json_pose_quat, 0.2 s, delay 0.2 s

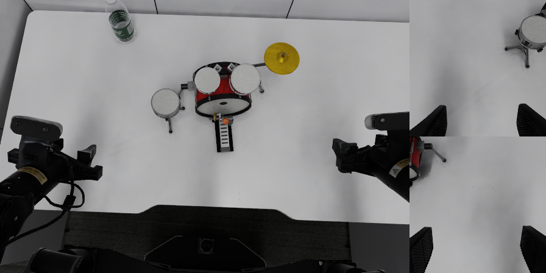R 268 -265 274, 56 11 -82, 16 -99 -2, 76. L 230 278 250, 60 -9 -80, -14 -99 1, 59. Camera 100 16 864, 27 2 -96, 6 -100 0
{"right": {"position": [0.268, -0.265, 0.274], "rotation": [0.035, -0.951, -0.074, -0.299], "gripper": 0.076}, "left": {"position": [0.230, 0.278, 0.250], "rotation": [0.026, 0.946, -0.064, 0.318], "gripper": 0.059}}

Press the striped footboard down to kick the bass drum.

{"right": {"rotation": [0.034, -0.950, -0.074, -0.300], "gripper": 0.075}, "left": {"position": [0.235, 0.277, 0.269], "rotation": [0.027, 0.932, -0.067, 0.355]}}
